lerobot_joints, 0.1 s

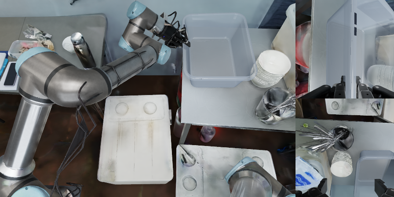R joints 44 -127 111 -95 -71 -41, 371 -463 1218, 48 -2 -87, 2 100 -1, 88. L joints 56 -39 64 -147 -128 136, 708 -125 935, -1 -75 -66, -1 -66 75, 19. Camera 6 -1 1728, 46 6 -89, 3 -100 -5
{"right_j1.pos": 44.3, "right_j2.pos": -127.3, "right_j3.pos": 110.8, "right_j4.pos": -95.3, "right_j5.pos": -70.6, "right_j6.pos": -40.7, "right_grip.pos": 100, "left_j1.pos": 55.6, "left_j2.pos": -38.7, "left_j3.pos": 64.1, "left_j4.pos": -147.1, "left_j5.pos": -128.4, "left_j6.pos": 135.6, "left_grip.pos": 22}

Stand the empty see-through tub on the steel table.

{"right_j1.pos": 44.3, "right_j2.pos": -127.3, "right_j3.pos": 110.8, "right_j4.pos": -95.3, "right_j5.pos": -70.6, "right_j6.pos": -40.7, "right_grip.pos": 100, "left_j1.pos": 55.6, "left_j2.pos": -38.4, "left_j3.pos": 64.0, "left_j4.pos": -147.3, "left_j5.pos": -128.5, "left_j6.pos": 135.6, "left_grip.pos": 0}
